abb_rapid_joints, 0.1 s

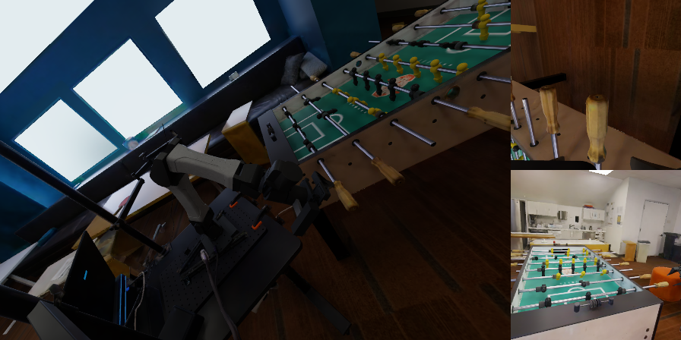R joints -56 109 71 -15 -15 71, 328 -334 142, 53 -33 -78, -66 41 -63, 74. Camera 87 -716 613, 24 82 -51, 68 -52 -52
MoveAbsJ [-55.8,109.4,70.9,-15.1,-15.0,71.3], vmax, fine, tool0;
g_MoveTo 73.7;

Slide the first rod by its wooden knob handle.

MoveAbsJ [-55.5,111.5,71.5,-13.1,-14.7,71.8], vmax, fine, tool0;
g_MoveTo 74.0;
